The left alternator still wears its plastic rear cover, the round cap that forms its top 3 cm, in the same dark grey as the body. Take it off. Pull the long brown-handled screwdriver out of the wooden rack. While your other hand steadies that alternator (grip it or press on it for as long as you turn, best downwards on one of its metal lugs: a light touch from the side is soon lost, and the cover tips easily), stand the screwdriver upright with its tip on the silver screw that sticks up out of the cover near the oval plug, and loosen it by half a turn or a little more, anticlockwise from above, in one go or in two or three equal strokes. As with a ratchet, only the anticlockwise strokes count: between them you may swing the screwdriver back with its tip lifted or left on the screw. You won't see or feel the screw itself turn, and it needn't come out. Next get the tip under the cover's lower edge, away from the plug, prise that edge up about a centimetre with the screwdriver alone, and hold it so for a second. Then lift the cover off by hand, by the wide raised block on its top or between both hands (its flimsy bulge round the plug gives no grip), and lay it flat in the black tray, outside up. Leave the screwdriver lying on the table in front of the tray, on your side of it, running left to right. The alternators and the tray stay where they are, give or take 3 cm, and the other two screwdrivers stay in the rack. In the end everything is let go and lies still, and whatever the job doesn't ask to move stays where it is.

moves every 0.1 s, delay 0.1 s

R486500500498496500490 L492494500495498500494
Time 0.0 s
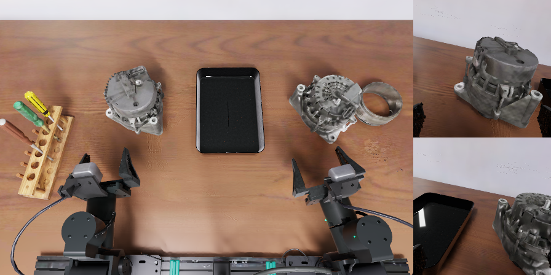C572 R564657295476507597596486525091 L447657298492512599598485510091

R473499501496492500490 L485487500491497500494
R455497502494488500479 L475472501486496501487
R448491503494488501483 L472454502487497502490
R444485505494488502476 L469454504485498503487
R445482507494489503483 L467459505485500504491
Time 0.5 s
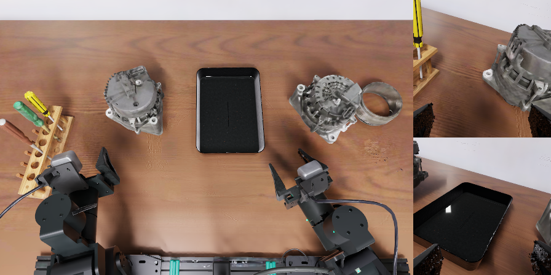C572 R544660294454518587586488549057 L434655297480539590595487527072

R443482507494489504475 L462468505484501504489
R439481507494487504483 L458473506484501505493
R437481507494486505476 L455478507484501506491
R434480506494485505483 L451480508483501507494
R439481504494485505484 L454482507485501508493
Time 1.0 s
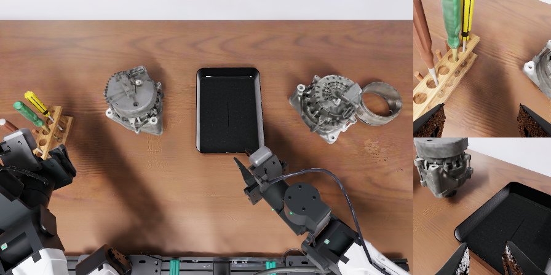C572 R519661297439531573575494566016 L415652296476567570593494537056

R444479502495485506491 L457482507488501508500
R456479501497488507489 L466484504491500508500
R464481499498490506494 L471482504494499508500
R476483499500493506500 L481483503497500507500
R483483500501496505500 L487484502500500506500
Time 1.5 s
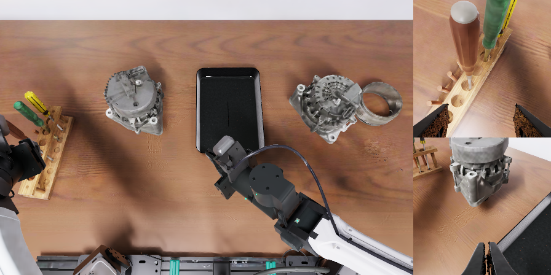C572 R505660297429534561566500576000 L404652297475577558593502538052

R489484500501498505500 L491485502502500506500
R490483501502498505500 L492485502502500505500
R491483502502498504500 L493485502502500505500
R491484502502498504500 L493485503502500505500
R491484502502499504500 L493485503502500505500
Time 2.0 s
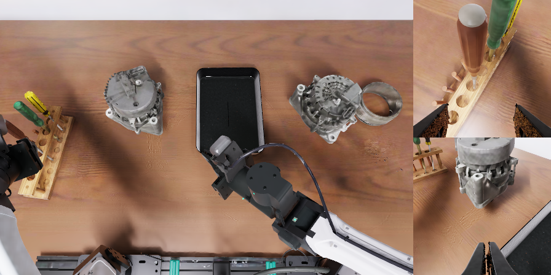C572 R504660297428534560565501576000 L404652297474577558593503537052

R492484502502499504500 L493485503502500504500
R492484502502499504500 L493485503503500504500
R492484502502499504500 L493485503503500504500
R492484502502499504500 L494485503503500504500
R492484502502499504500 L494485503503500504500
R493487502502499503500 L494485503503500504500
R495492501 L494485503503500504500
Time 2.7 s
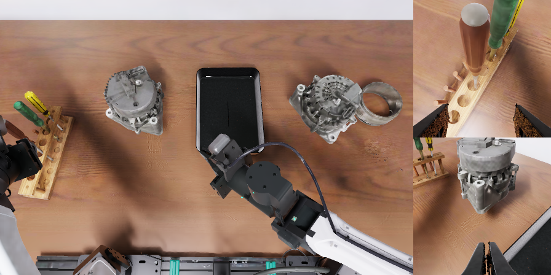C572 R502657297427532561564502577000 L403652297474578558593503538052

R497497500 L494485503503500504500
R498498500 L494485503503500504500
R499498500 L495486503502500504500
R499498500 L496489503502500503500
R499498500 L498494501
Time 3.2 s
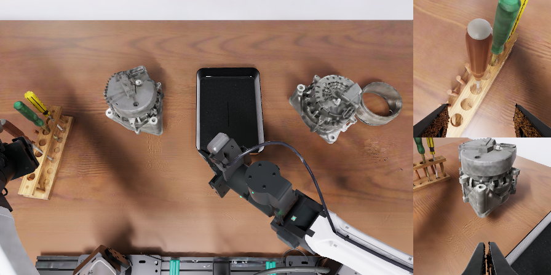C572 R502656297427531561564502577000 L402649297472576559593505538052

R499498500 L499496501
R499498500 L498497501
R499498500 L498496501
L499497501
L499496501
L499496501
L498497501
L499497501
L499497501
L498497501
L496501507
L493505513
L489513521
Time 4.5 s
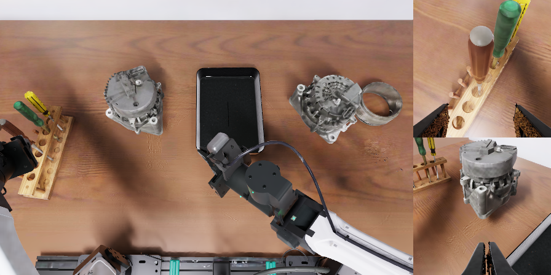C572 R502656297426531560564502577000 L401649299471574560592506538052

L488520526
L491521525
L493520522
L495515516
L496512513
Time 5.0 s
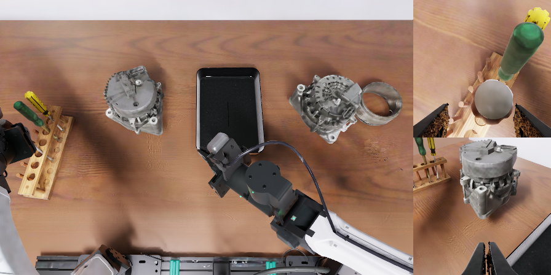C572 R502656297426531560564502577000 L396656308471575560593506537052

L499507508
L501504506
L501502504
L501502504
L501502504
L501502504
L501502504
L501502504
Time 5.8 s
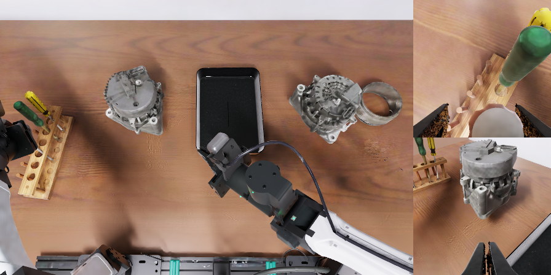C572 R502656297426531560564502577000 L395657309471575559592506537052

L501502503
hold
hold
hold
hold
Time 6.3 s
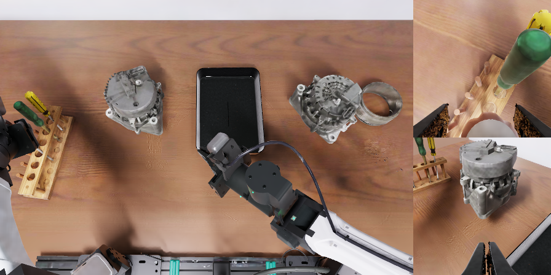C572 R502656297426531560564502577000 L395657310471575559592506538052

L500500500500500500460
L500500500500500500460
L500500500500500500468
L500500500500500500483
L500500500500500500483
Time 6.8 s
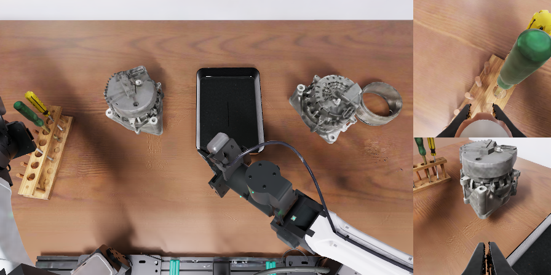C572 R502656297426531560564502577000 L395657310471575559592506538018

L500500500500500500483
L499492496502500500490
L499483493504500499490
L498468489507501499490
L498453487510501499490
L499436492511502501490
L501429498509503503490
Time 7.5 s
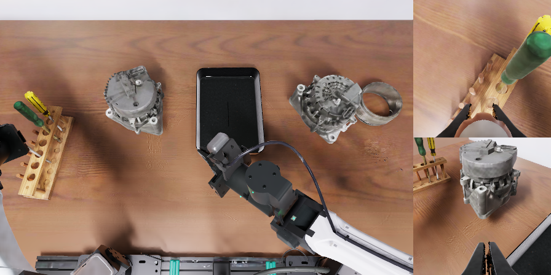C572 R502656297426531560564502577000 L394649306472575561591501541018

L507426504507505503490
L512427505506507504490
L520430510505511504490
L528435515503514503490
L542447522503520503490
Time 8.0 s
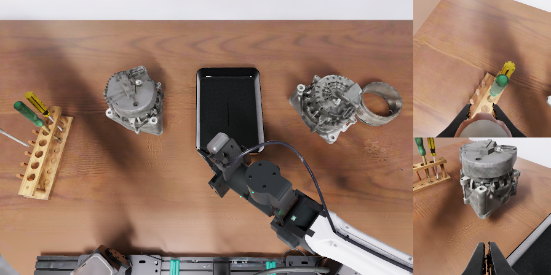C572 R502656297426531560564502577000 L399621309475571566594502535018

L551455526504524504490
R492502506 L560472526503528504490
R484503513 L563483527503529504490
R474506521 L565492525502529504490
R469507526 L565494524502530504490
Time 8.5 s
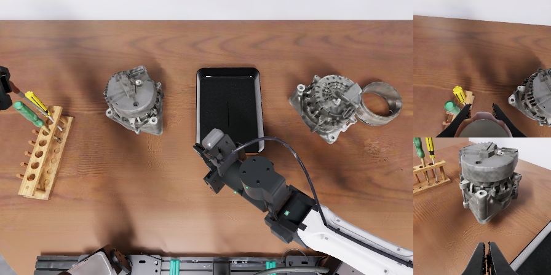C572 R497656302426530561564502577000 L422610321495568573600506501018

R466508528 L564494523502530504490
R465508529 L563494523503530505490
R465508529 L562497522503529504490
R464508529 L560499520503528504490
R469508525 L556500520503527504490
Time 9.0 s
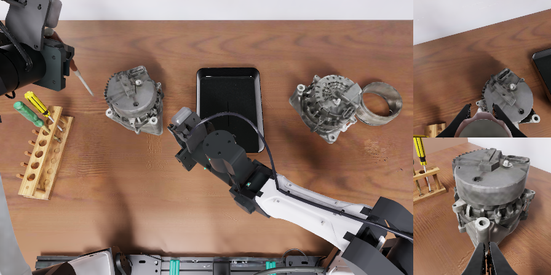C572 R481659315426530560564502577000 L447611333519569570593510464018

R474507522 L554500519504527504490
R481506516 L547499516504525503490
R486506512 L541499513504522502490
R493506506 L531496509504517502490
R498507502 L525495505504514501490
